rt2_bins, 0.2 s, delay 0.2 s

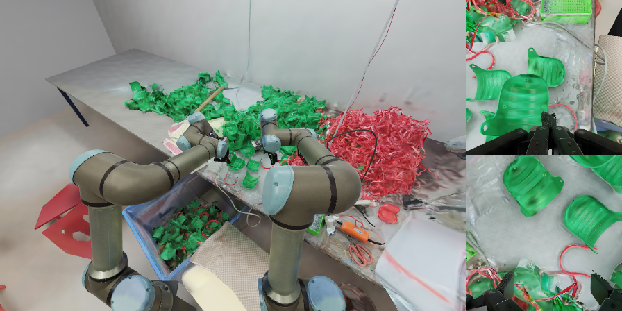R 648 -215 142, 6 -12 -99, 95 32 2, 88. L 622 18 149, -13 -46 -88, -90 43 -10, 2. Camera -89 -36 959, 68 2 -73, 1 -100 -3

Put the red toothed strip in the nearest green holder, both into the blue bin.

0 130 128 124 128 128 125 0 128 128 128 128 128 128 255
